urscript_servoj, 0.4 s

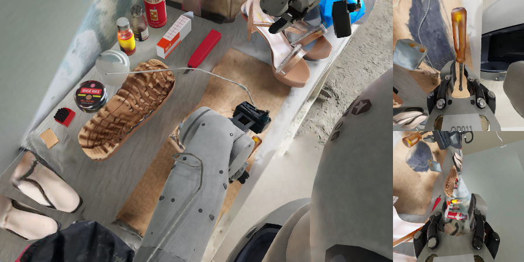R joints -116 -21 100 -92 -124 -4 -68, 353 -298 204, 30 92 -27, 31 18 94, 51. L joints 48 -76 -9 -93 47 -21 -70, 273 -51 31, -3 -26 -97, -100 9 1, 17. Camera 142 262 869, 26 -37 -89, -82 -57 0
servoj([-2.0206, -0.3692, 1.7392, -1.6075, -2.1683, -0.0702, -1.1861]) # right
rq_move(153) # right
servoj([0.8460, -1.3289, -0.1504, -1.6179, 0.8239, -0.3694, -1.2138]) # left
rq_move(220) # left

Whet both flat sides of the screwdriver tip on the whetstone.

servoj([-1.7395, -0.4006, 1.4842, -1.5828, -2.3176, 0.0192, -1.2268]) # right
rq_move(163) # right
servoj([0.7794, -1.3436, -0.2314, -1.6066, 0.7409, -0.4448, -1.1936]) # left
rq_move(255) # left
